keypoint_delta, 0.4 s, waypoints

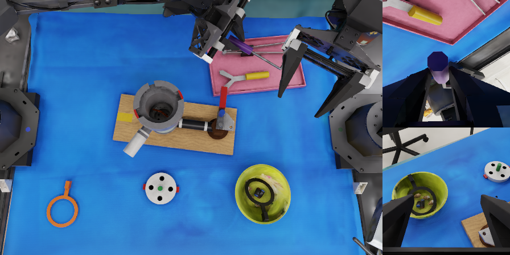R 206 421 141, -46 38 -80, -86 1 50, 66. L 120 518 305, 63 78 -5, 52 -37 77, 15. Camera 668, 3 98 21, 100 -3 0

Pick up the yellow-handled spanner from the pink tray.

R500500500504500498496500502 L511557502481512507511492523
